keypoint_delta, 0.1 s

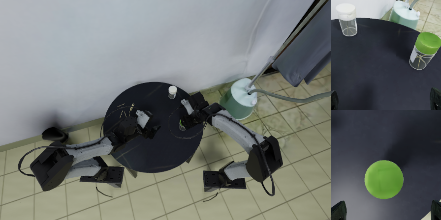R 142 828 423, -23 92 33, 84 1 55, 79. L -47 831 410, 66 42 63, 72 -9 -69, 87. Camera 962, 2 87 50, 100 -2 0

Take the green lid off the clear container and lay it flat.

R500500500504500502496500497 L525533497502493492521485495
